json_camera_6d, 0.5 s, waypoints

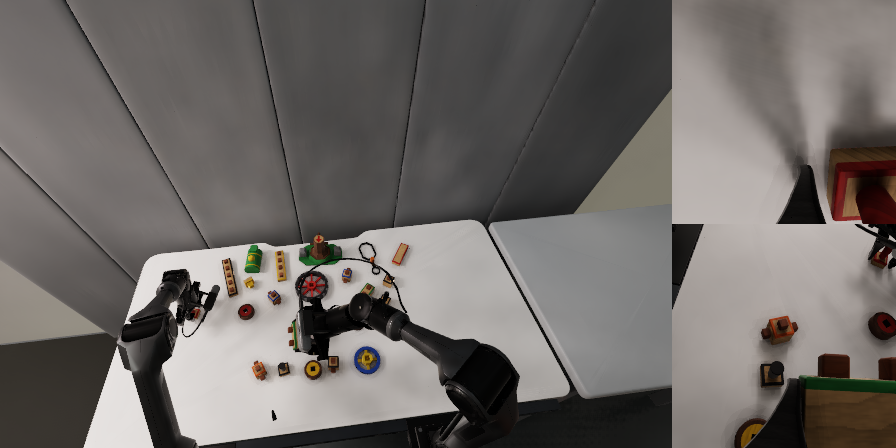R -93 280 807, -73 43 53, -16 -86 48, 63. L -473 295 1073, -11 64 76, -12 75 -65, 44. Camera 1007, -3 -65 -76
{"right": {"position": [-0.093, 0.280, 0.807], "rotation": [-0.662, -0.268, -0.699, -0.155, -0.864, 0.479], "gripper": 0.063}, "left": {"position": [-0.473, 0.295, 1.073], "rotation": [0.987, 0.162, 0.002, -0.122, 0.753, -0.646], "gripper": 0.044}}

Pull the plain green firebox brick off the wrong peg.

{"right": {"position": [-0.096, 0.280, 0.842], "rotation": [-0.768, -0.271, -0.581, 0.027, -0.919, 0.393], "gripper": 0.023}, "left": {"position": [-0.459, 0.281, 1.050], "rotation": [0.987, 0.163, 0.004, -0.122, 0.754, -0.645], "gripper": 0.046}}
